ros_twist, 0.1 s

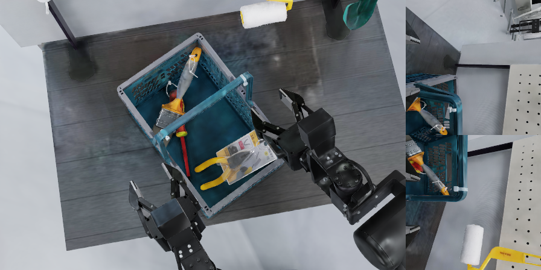R 461 -123 215, 84 35 -42, 38 -92 0, 54. L 375 105 218, 86 29 -42, 33 -94 3, 54. Camera 242 43 1133, 21 -4 -98, -20 -98 0

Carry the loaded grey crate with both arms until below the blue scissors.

right_twist: {linear: {x: 0.009, y: 0.006, z: -0.002}, angular: {x: -0.06, y: 0.12, z: 0.06}}
right_gripper: {position: 0.054}
left_twist: {linear: {x: 0.014, y: -0.062, z: -0.007}, angular: {x: -0.01, y: 0.13, z: 0.11}}
left_gripper: {position: 0.053}
